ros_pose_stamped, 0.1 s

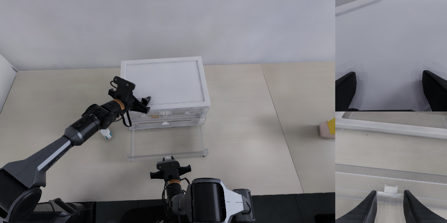R 190 -58 36, 82 8 -57, 13 -99 4, 29. L 397 45 242, 69 -42 -59, -52 -85 0, 74. Camera -4 -49 888, 45 -2 -89, -4 -100 0
right_pose: {position: {x: 0.1897, y: -0.0584, z: 0.0362}, orientation: {x: -0.884, y: -0.064, z: -0.462, w: 0.013}}
right_gripper: {position: 0.0292}
left_pose: {position: {x: 0.3967, y: 0.0447, z: 0.2420}, orientation: {x: 0.859, y: -0.242, z: 0.434, w: 0.123}}
left_gripper: {position: 0.0743}

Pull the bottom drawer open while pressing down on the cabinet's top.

right_pose: {position: {x: 0.1703, y: -0.0571, z: 0.0375}, orientation: {x: -0.892, y: -0.068, z: -0.446, w: 0.015}}
right_gripper: {position: 0.0000}
left_pose: {position: {x: 0.3941, y: 0.0460, z: 0.2312}, orientation: {x: 0.867, y: -0.249, z: 0.416, w: 0.116}}
left_gripper: {position: 0.0749}
